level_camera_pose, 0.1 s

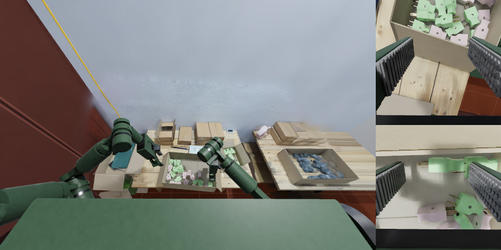R 154 798 275, 6 100 -7, -12 -6 -99, 71. L -159 662 315, 25 97 6, 23 0 -97, 61. Base. Camera 850, 0 75 66, 100 0 0
R538700319506600493488494401071 L460666329525597506523500403061 B500500500

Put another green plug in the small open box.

R538700319505600493488494401073
